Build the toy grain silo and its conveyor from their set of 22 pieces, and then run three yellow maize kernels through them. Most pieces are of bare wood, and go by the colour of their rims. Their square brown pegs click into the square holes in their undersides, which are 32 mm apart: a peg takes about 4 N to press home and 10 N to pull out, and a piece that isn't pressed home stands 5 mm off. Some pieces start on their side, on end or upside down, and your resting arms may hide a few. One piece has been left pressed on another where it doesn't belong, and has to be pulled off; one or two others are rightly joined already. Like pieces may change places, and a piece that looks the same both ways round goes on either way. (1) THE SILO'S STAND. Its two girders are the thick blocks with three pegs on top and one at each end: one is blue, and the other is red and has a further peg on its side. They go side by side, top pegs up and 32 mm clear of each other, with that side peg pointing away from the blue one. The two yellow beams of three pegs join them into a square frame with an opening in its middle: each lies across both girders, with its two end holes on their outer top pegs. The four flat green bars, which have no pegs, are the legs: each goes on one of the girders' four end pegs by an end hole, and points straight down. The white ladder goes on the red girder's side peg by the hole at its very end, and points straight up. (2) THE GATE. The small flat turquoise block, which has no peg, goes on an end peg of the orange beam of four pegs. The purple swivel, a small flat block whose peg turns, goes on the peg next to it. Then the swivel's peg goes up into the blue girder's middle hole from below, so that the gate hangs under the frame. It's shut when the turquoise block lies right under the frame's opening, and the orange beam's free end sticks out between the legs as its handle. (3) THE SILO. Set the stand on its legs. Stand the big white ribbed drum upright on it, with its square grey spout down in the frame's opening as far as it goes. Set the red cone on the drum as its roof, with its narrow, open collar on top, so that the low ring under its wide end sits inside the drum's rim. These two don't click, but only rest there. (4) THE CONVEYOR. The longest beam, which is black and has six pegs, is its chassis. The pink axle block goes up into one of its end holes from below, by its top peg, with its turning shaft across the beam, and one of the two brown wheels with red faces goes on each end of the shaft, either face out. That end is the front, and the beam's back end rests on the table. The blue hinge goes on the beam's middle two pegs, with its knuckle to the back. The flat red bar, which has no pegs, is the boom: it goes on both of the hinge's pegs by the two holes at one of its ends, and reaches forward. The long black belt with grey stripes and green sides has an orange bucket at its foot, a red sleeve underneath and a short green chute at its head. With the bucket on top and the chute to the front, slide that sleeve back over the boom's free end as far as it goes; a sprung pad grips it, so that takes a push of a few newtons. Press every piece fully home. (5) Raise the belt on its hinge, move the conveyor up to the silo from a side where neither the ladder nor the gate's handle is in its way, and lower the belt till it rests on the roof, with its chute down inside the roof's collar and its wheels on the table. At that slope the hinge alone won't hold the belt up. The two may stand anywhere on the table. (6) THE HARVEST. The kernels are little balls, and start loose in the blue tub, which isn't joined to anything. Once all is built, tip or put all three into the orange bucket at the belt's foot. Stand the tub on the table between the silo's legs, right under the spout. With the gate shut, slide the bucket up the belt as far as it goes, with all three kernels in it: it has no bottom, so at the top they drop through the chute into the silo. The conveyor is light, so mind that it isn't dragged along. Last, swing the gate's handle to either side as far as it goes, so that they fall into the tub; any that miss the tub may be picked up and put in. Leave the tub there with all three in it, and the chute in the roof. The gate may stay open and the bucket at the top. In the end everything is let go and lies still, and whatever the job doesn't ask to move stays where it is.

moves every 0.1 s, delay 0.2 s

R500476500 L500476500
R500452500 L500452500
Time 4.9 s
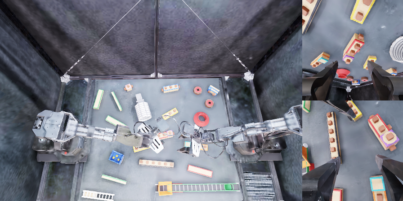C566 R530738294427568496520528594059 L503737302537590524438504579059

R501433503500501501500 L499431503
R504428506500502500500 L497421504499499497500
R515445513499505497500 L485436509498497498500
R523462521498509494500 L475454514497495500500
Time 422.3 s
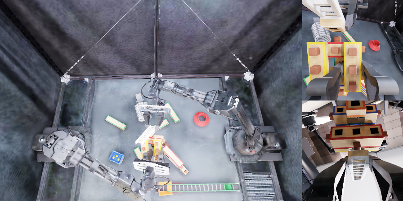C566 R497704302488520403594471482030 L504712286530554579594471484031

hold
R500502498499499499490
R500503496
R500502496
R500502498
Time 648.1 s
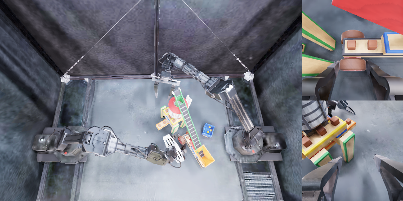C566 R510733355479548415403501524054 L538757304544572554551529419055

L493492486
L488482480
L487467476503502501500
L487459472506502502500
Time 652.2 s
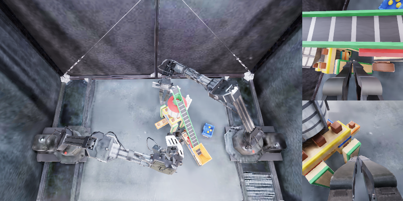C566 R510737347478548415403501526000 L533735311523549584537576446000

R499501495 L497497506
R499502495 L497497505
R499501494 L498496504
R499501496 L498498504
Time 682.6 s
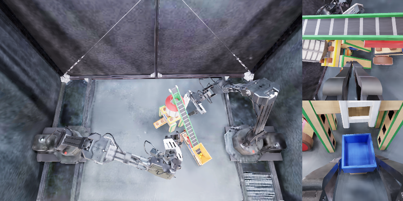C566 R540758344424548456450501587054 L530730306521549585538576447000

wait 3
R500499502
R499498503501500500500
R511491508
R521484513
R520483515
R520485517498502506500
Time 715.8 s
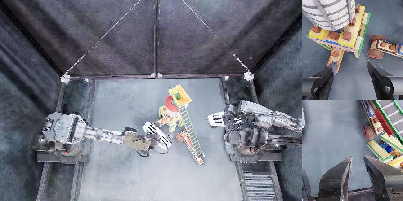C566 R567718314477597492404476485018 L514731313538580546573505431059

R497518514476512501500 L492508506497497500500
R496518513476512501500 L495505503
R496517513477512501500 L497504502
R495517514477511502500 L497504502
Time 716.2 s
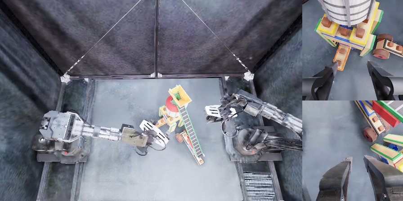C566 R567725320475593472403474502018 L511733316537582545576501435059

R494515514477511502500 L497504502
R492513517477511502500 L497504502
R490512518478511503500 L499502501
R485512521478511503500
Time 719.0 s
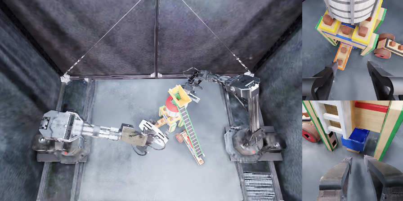C566 R534754347449540424418502557018 L510734316536582544577501436059

R495493498
R495493498
R495493498
R496494498
R498495499
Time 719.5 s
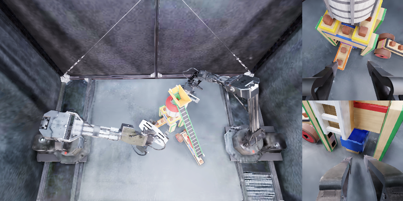C566 R533754347448539424418502557018 L510734316536582544577501436059

R499495499
R500496500
R500497500
hold
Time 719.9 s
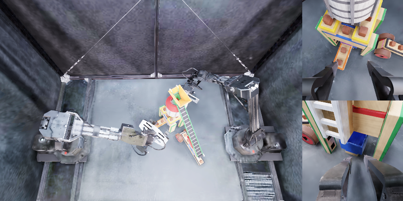C566 R533753347448539424418501557018 L510734316536582544577501436059

hold
hold
hold
L500507500500500500460
L500516501500500500460
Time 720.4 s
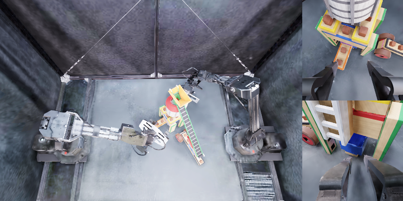C566 R532752347448539424418501557018 L510734316536582544577501436059

L500522500500500500460
L500526501500500501473
L498524504500501501488
L496521507
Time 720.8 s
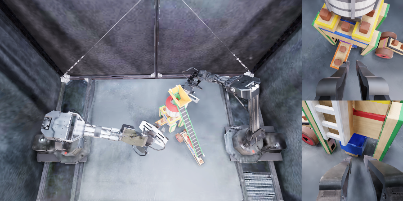C566 R532752347448539424418501557018 L510738316536582544577500436006

L492513512500504501500
L489508515500508501500
L488502517501511500500
L489496516500513499500
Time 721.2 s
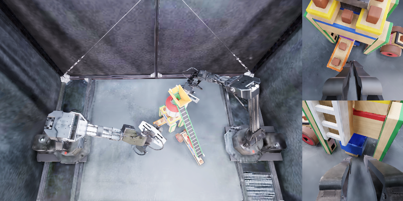C566 R533752347448539424418501557018 L508745318537583542575501433000

L490496516500515499500
L491497517499514499500
L494497512499509498500
L495497511499507498500
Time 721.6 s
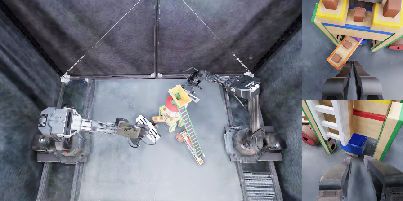C566 R533752347448539424418501557018 L504745323543583536562502422000

L497497509500508499500
L497498509500507499500
L498498510499506499500
L498498509499506499500
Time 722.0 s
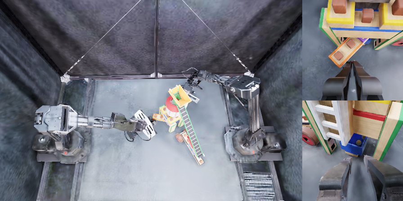C566 R533752347448539424418501557018 L503745326547583531553502415000

L499497507499504499500
L499498508499504499500
L499497508499505499500
L499498506500504499500
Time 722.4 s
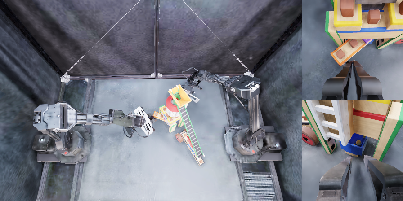C566 R533752347448539424418501557018 L502745329549583527547501412000

L499497505
L500498502
L500497503
L500498502
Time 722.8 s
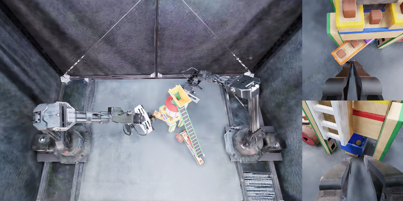C566 R533752347448539424418501557018 L502745330550583525544501410000

L500497502
L500497502
L500498502
hold
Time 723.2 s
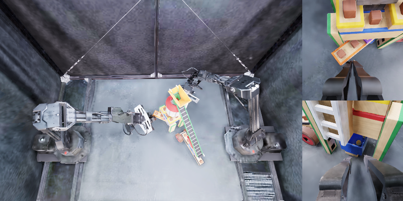C566 R533752347448539424418501557018 L502745331551583525543501410000

hold
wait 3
R507495500499507495500 L499488498
R515490500498513491500 L498478494
R520486501498518488500 L494469496498496500500
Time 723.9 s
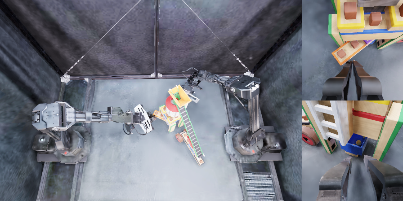C566 R533752346448539424418501557018 L502744331551582525543501410000

R523486504498519487500 L494463496496492499500
R523486503498519487500 L491471499494486499500
R523487502498519487500 L488483499492482498500
R524488502498519487500 L485491499491481499500
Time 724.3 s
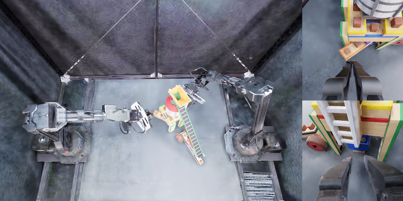C566 R540748346440546434432514572018 L498734332549583527550499413000

R524488502498519487500 L484494499492481499500
R524488502498519487500 L481497499492480500500
R524489502498518487500 L480499499492480500500
R524490502498518487500 L481499499492480500500
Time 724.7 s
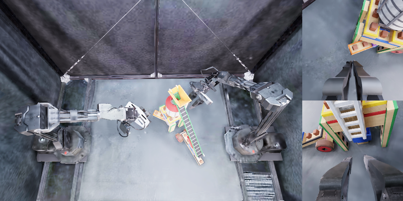C566 R548742347435555448453524585018 L492729333545584530570488429000

R524490502498518487500 L481499499492480500500
R524490502498518486500 L481499500492480500500
R525490502498518486500 L480499500492480499500
R525490502498518487500 L479499500492479499500
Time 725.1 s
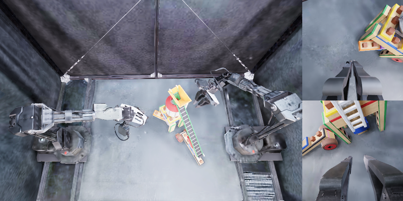C566 R556737346434564461477532592018 L485727334539586532585480451000

R525491503498519487500 L479499501492479499500
R525491504498519487500 L479500502492479500500
R525491503498518486500 L479500503492478500500
R525491503498518486500 L479500502492478499500
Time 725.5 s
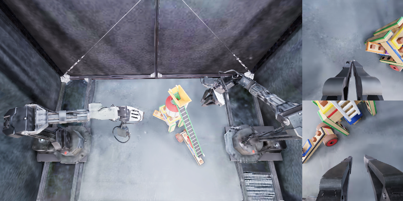C566 R565731346438574475503535594018 L478725335533588533593474476000

R525491502497518486500 L480500502492478499500
R525490503497518487500 L479500501492478499500
R525489504497518487500 L479500502492478499500
R525488506498518486500 L480500501492478499500
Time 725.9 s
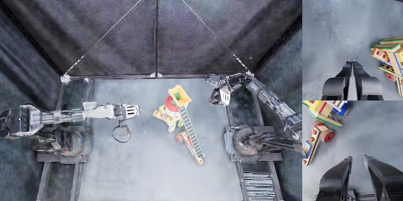C566 R573727346445582485527534590018 L472724336528590533595470500000

R525487507499517486500 L480500502492478499500
R525487507499517486500 L480500501493478500500
R524486507499517487500 L479500501493478500500
R524486507498518487500 L480500501493478499500
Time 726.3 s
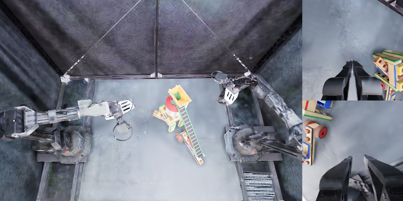C566 R583722345458591494554530579018 L464722337522592532589468532000

R524486507498518486500 L480500502493478499500
R524486507498517486500 L480500502493478499500
R524485506498517486500 L480500501493478499500
R523485506498517486500 L480501501493478499500
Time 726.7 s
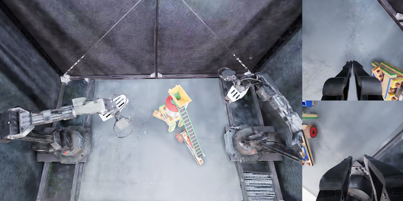C566 R592716344473596500574521563018 L456720338517594530576468556000

R523485506498517486500 L481500501493478499500
R523485506499517486500 L481500501493478500500
R523485506498516486500 L481500501494477500500
R515489507499510490500 L481500501494477499500
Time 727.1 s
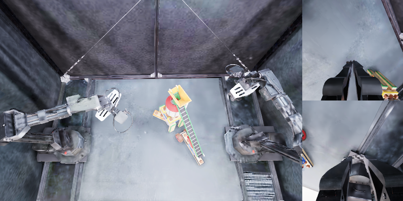C566 R600711344489599502589509544018 L449718339513595527557470577000

R506496507499504495500 L481499501494478499500
R500500508 L481499501494478500500
R499501508 L481499501493477500500
R499500509 L482500501493477499500
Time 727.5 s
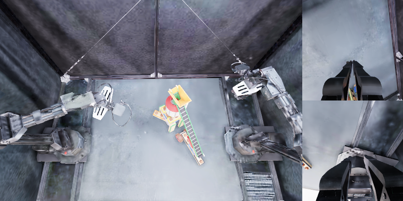C566 R605707343498600502594501534018 L442716340509597524533474591000

R499501508 L482499502494477499500
R499501506 L483498502495478499500
R499501504 L483498501494478500500
R499500502 L483498502494478500500
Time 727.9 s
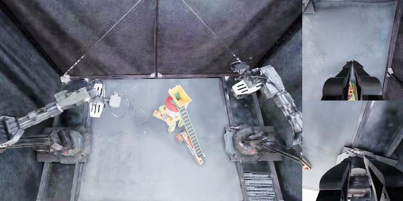C566 R605707344498600501594501534018 L436715340506598521509479597000

L483498502494477500500
L483497503495477499500
L484496503495477499500
L484496503495478499500
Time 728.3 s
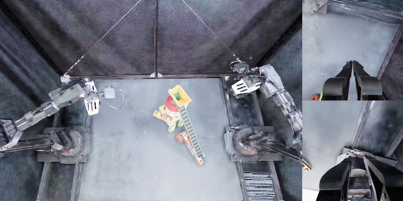C566 R605707345499600502594501534018 L427714340503599516478485596000

L484495504495478499500
L485494504495477499500
L485494504495477499500
L486493505495478499500
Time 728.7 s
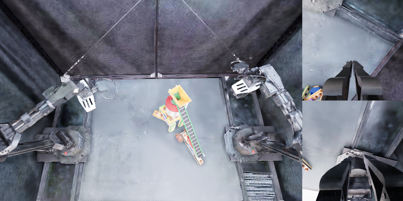C566 R605707345499600502594501534018 L420712341501599511452491587000

L485494505495477500500
L485494506495477500500
L485494506495478500500
L486494506495479499500
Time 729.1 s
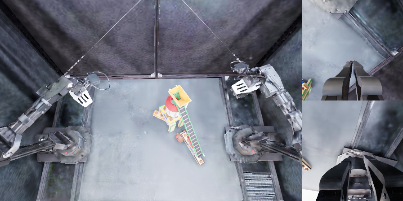C566 R605707345499600502594501534018 L414710341501600506430496571000

L488495505496482500500
L491495505497485500500
L496497504497491500500
L498497504498492500500
